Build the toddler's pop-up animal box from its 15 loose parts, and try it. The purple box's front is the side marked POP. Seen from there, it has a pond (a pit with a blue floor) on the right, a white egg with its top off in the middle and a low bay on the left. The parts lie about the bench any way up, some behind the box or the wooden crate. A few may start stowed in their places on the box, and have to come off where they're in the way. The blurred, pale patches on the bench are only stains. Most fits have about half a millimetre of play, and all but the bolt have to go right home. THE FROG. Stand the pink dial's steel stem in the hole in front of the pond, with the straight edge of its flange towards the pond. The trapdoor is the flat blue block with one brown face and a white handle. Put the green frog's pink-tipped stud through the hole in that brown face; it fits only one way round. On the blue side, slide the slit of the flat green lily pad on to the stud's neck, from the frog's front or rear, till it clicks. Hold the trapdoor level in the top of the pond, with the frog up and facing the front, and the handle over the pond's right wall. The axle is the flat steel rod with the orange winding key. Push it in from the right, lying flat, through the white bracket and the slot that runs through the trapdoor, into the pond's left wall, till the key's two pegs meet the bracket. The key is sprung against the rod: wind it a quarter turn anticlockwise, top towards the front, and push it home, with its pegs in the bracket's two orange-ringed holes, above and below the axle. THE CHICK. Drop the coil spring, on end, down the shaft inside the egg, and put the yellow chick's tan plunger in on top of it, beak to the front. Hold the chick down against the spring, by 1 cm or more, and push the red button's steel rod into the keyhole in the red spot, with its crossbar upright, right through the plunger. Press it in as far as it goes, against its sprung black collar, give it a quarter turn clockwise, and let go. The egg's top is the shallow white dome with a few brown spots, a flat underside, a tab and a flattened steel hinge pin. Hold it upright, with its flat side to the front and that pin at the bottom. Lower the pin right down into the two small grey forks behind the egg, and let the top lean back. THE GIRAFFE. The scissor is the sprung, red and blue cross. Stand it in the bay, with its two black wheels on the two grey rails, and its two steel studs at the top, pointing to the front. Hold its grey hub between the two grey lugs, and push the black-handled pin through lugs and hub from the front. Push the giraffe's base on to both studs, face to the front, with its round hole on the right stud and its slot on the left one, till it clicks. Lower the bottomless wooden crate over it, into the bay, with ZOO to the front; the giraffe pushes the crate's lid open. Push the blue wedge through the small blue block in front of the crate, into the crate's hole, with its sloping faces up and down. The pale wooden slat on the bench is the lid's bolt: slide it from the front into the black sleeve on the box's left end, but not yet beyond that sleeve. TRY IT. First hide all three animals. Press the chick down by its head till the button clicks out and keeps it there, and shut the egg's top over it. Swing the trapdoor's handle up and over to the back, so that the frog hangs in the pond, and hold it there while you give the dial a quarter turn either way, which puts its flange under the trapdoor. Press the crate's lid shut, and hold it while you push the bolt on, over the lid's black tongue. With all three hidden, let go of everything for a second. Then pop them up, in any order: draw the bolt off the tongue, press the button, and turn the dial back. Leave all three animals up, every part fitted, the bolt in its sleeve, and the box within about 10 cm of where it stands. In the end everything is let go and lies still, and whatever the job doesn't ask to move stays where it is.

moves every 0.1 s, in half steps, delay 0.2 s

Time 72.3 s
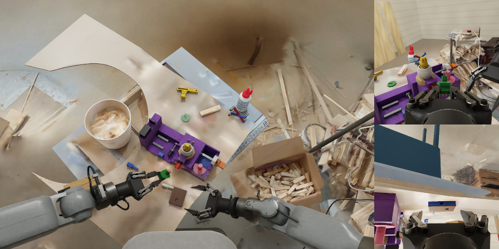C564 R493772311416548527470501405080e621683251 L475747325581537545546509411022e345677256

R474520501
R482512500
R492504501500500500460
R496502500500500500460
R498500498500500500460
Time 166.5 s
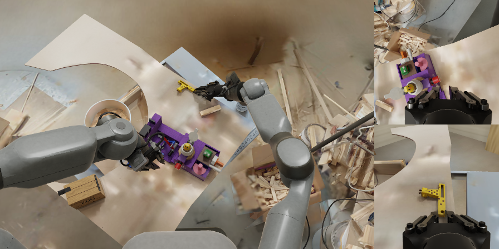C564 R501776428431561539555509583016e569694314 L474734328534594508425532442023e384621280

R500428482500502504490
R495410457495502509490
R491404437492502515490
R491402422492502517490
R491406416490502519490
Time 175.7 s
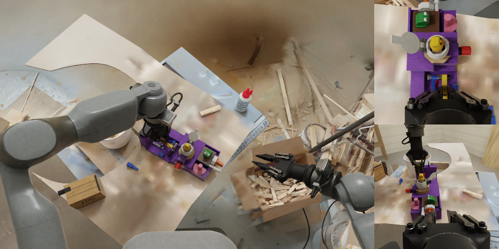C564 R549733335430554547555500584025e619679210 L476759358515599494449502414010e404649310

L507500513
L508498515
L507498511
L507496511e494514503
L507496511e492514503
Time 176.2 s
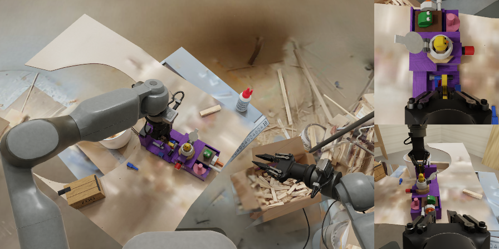C564 R549733335430554547555500583025e619679210 L476760359514599493449501414010e405651311

L505496509
L503496506
L503496506
L503496506
L503496506
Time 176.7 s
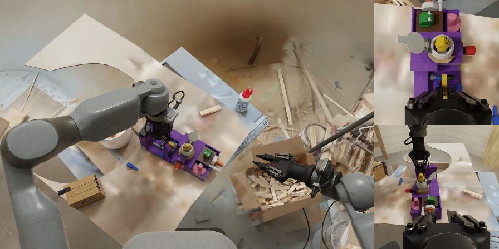C564 R549733335430554547555500583025e619679210 L477759359515599493449502414010e404653312

L502498504
L500500500500500500491
L500500500500500500514
L500500502500500500510
L500500502500500500508
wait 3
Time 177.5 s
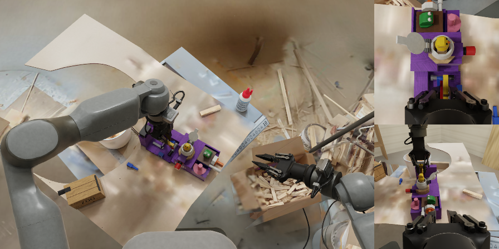C564 R549733335430554547555500583025e619679210 L477759359515599493449502414019e404653312

hold
L498492502
L498484502
L495466506
L493450507e487486490
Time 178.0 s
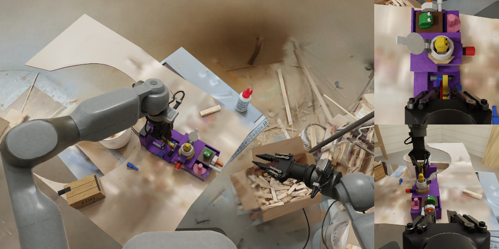C564 R549733335430554547555500583025e619679210 L477759359515599493449501414019e404653312

L512450515501494494500e487496494
L530458522502488486500
L560490535499476474518
L583518548498466466518
L590538561496456463512
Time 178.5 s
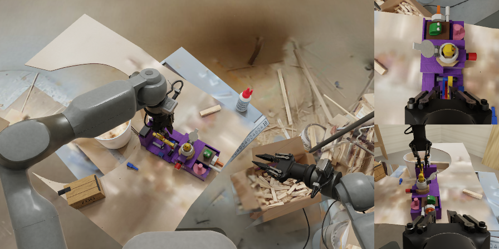C564 R549733335430554547555500583025e619679210 L481749363522597494455505411022e402653311

L591540571496452463500
L575546585496446465500
L562552592496440467500
L538558593495438473500
L524562587493440477500
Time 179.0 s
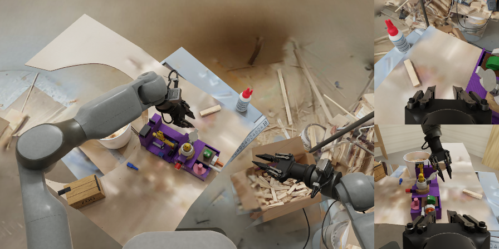C564 R549733335430554547555500583025e619679210 L502758382552585509501511401036e403672315

L511546566494456483500
L501534542495472489500
L499512522498486496500e512496503
L501504506e507484505
L497498506
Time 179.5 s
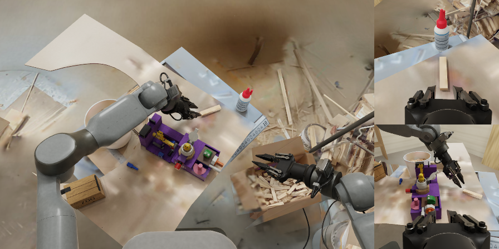C564 R549733335430554547555500583025e619679210 L507770399558577528541503409036e406689316

L500498504
hold
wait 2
L506510503
L509522505
L513536506
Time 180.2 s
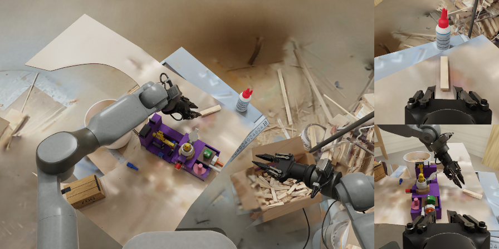C564 R549733335430554547555500583025e619679210 L507770400557577529541503409036e408688316

L515544506498498502500e540504507
L512532503e533494508
L503518506
L497504510500498500464
L500502502500500500464
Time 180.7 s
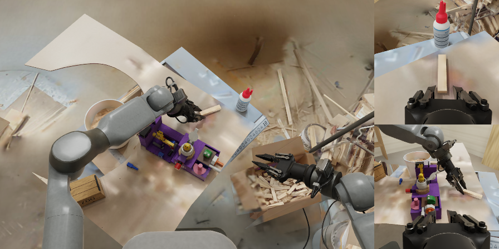C564 R549733335430554547555500583025e619679210 L511777400557577528541503409036e414689317

L500502498500500500476
L500502498498500500485
L500502498498500500485
L500502498500500500485
hold
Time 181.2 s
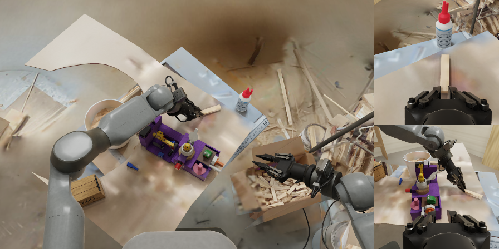C564 R549733335430554547555500583025e619679210 L511777401556577529542503409017e415689318

hold
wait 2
L500490500
L500478500
L488446497500504500490
L477420493500508500490
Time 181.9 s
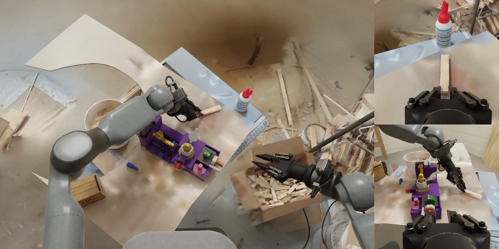C564 R549733335430554547555500583025e619679210 L510777401556578528542503409017e414688317

L451404490502514500490
L436404479502520498490e441420485
L420404477502522500490e438420479
L416406474502524502490
L418404477502526500490
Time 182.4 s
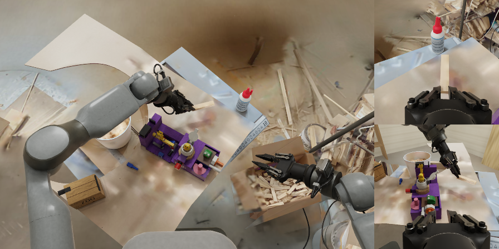C564 R549733335430554547555500583025e619679210 L499757396560577521530502405016e403674315

L416404476502524500490
L416404478502522500490
L416404476502524500490
L414408476504522500490
L412408478504518498490
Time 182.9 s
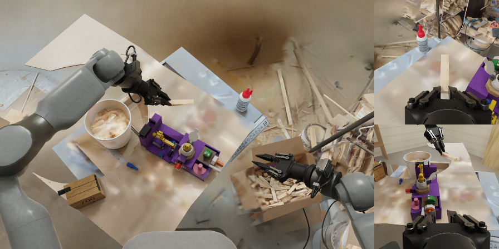C564 R549733335430554547555500583025e619679210 L478734388563578505507501400016e390660308

L412424464504508500490
L409440453506496501490
L409456431504486500490
L411468419504478502490
L413474412502478502490
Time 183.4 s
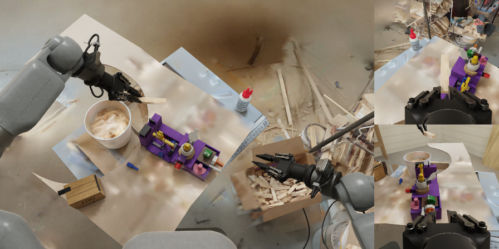C564 R549733335430554547555500583025e619679210 L457716380563577502499504400016e377652297

L415474412500478502490
L430490422498472500490
L446506429500466500490
L483550438500458500490
L514580449502452498490
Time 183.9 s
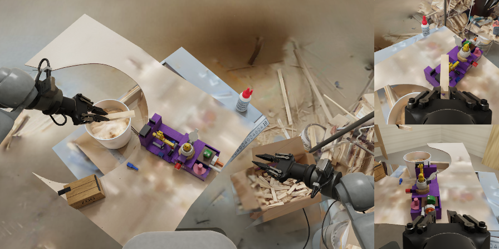C564 R549733335430554547555500583025e619679210 L431711359559578520528503404016e352653265

L536606446500450498490e485502438
L542614448500446500490e494488463
L540620450500442502490
L542630446500440500490
L543618457498448500490
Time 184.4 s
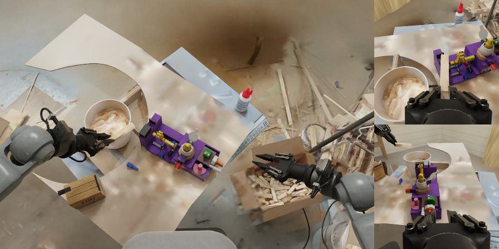C564 R549733335430554547555500583025e619679210 L433729351547577544565504424016e345660249

L540604464496458500490e534466588
L529564479496480502490e532464572
L512528497
L505504509
L499500508
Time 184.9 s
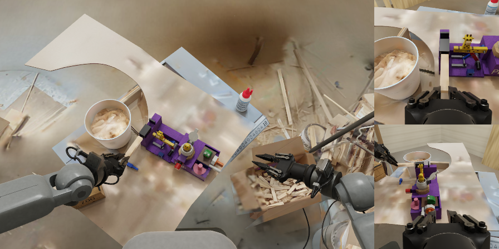C564 R549733335430554547555500583025e619679210 L441752345528577558588504453016e349657262

L497498506
L500498504
hold
L500498502
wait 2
L500496504
L502494504500502500490
L502496504
L500498504
L500498502
